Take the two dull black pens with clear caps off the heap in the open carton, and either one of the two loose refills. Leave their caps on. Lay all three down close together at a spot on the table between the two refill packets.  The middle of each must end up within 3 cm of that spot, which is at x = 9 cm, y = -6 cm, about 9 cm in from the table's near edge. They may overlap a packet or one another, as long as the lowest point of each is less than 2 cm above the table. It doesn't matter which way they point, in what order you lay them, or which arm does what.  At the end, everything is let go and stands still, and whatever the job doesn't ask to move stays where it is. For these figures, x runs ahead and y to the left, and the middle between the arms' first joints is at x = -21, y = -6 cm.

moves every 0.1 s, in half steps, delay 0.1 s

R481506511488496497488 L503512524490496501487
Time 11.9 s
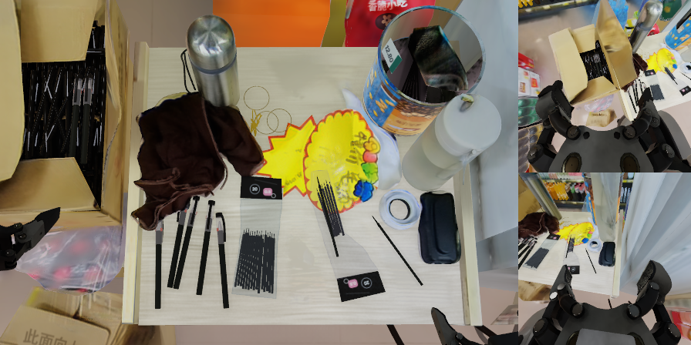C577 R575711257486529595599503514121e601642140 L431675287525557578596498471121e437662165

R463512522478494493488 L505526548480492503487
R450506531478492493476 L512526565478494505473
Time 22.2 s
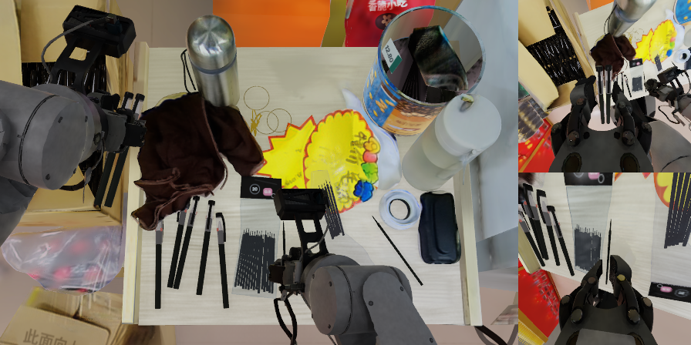C577 R511741268468592523595531506012e564673184 L464684307518593531595492470027e405639226

R504480500504504494500 L558518465498504498490
R508460500509506486500 L560526463e503494514
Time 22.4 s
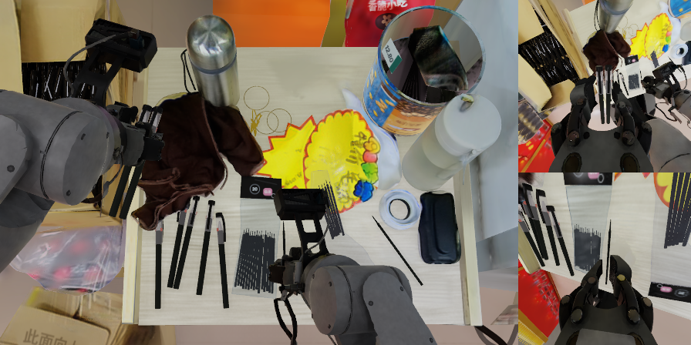C577 R512740269470592524595530506012e564673184 L469685304519593531594492468027e406640226

R502454498511506489500 L558528463498502500490e501486518
R518458493515502491500 L548532471500500504490
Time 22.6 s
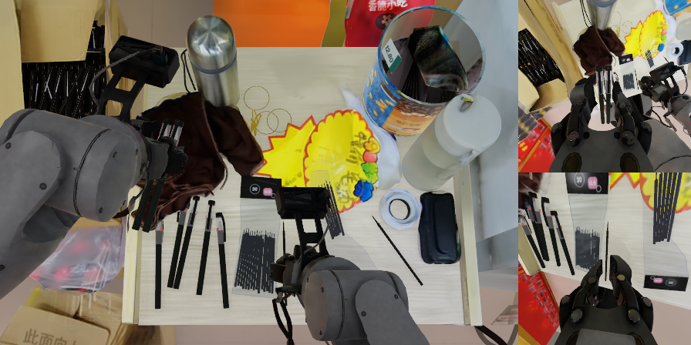C577 R513736269475593528597524505012e564673182 L475688300519594530595490469027e406640227

R543456488517498491500 L551538475500496504490
R549462487515496491500 L556538473
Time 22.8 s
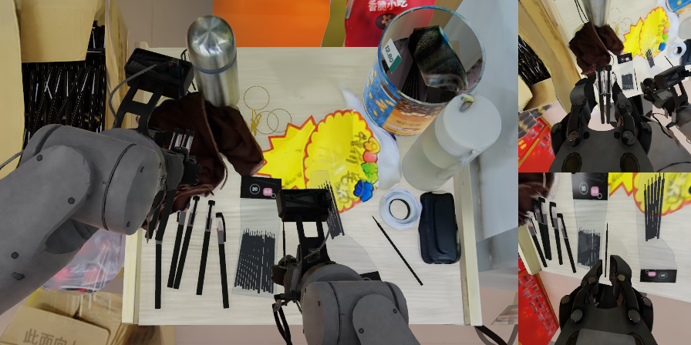C577 R515732269478592533598521506012e566672179 L478691298517594530595492471027e407640229

R555470485514494493500 L551538475500498502490e523508517
R561476483516492495500 L549544477500496502490e525508519
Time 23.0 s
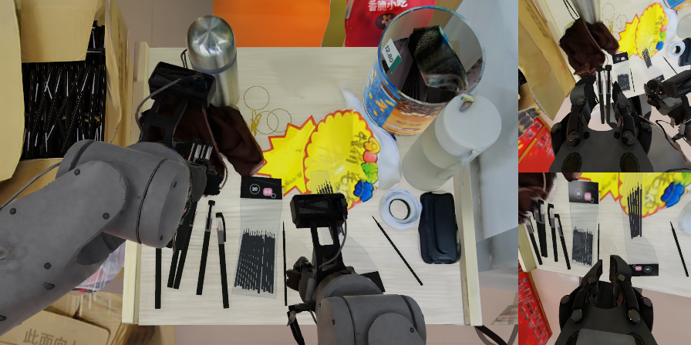C577 R521728268481590538598518508012e570672175 L484695295516594530596493472027e410642230

R569478484516494495500 L551542477500498504490
R571480482516494493500 L549542479500496502490
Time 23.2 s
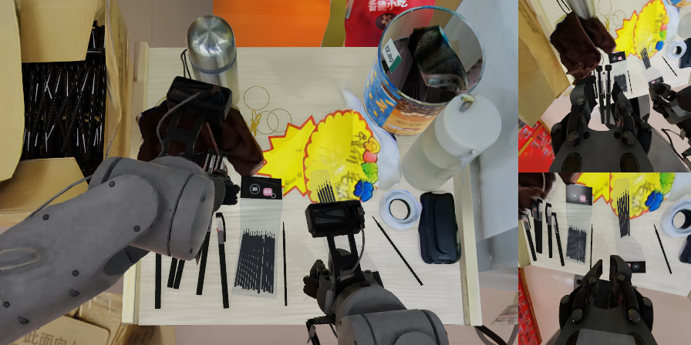C577 R527725267481588543598515512012e576671171 L488700293514594531596494474027e413643232

R569478482516492493500 L551544477498498502490
R569478482516492493500 L549546475498496502490
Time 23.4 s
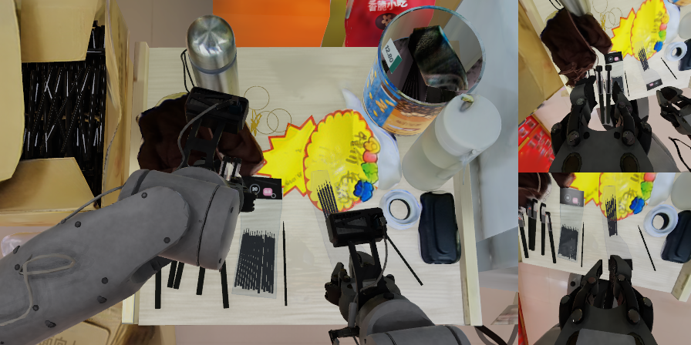C577 R534723266482586548598512515012e582669167 L493703292513594531597495476027e416645233

R569478484516494495500 L551546475498496502490
R569478482516492495500 L551546475498496502490
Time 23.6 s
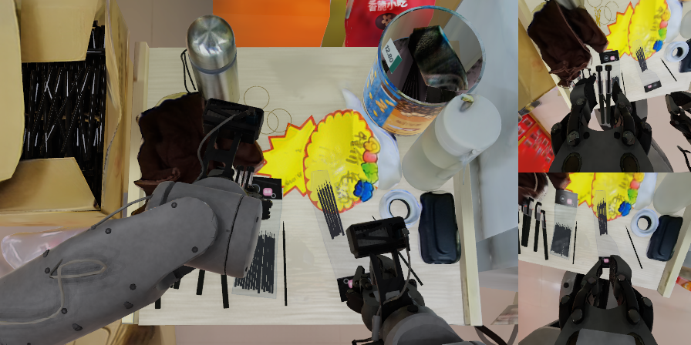C577 R541720265483583554598509518012e588666162 L497708290511594531597496478027e420648234

R571478480516492493500 L551546475500496502490
R565480482514494493500 L552550473500496502490
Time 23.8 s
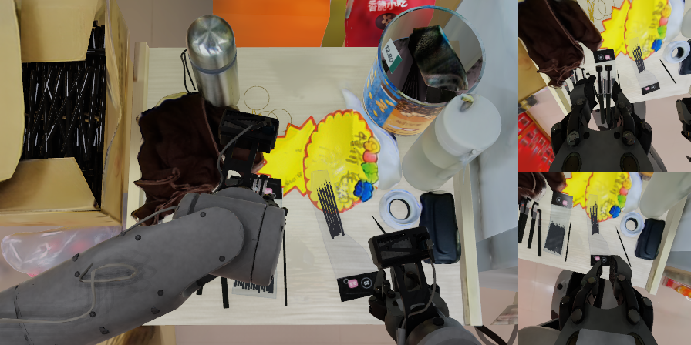C577 R548718264483579558598506521012e594662158 L502712288510594531598497480027e425650234

R559482481512494495500 L552554471498496502490e559542477
R547484485510494497500 L545548474498496502490e558542473
